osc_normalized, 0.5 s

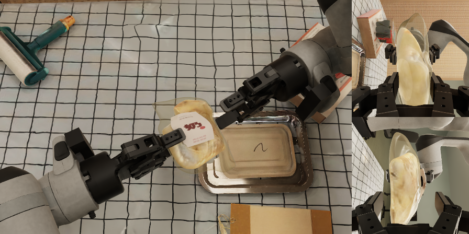R 441 -48 200, -54 84 0, 0 0 100, 67. L 386 41 201, 46 -89 0, 1 0 100, 38. Camera 184 37 786, 39 0 -92, 1 -100 0

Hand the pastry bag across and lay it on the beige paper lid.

[-0.118, 0.172, 0.002, 0.000, 0.000, 0.000, -0.56, 0.000, 0.000, 0.000, 0.000, 0.000, 0.000, 0.11]
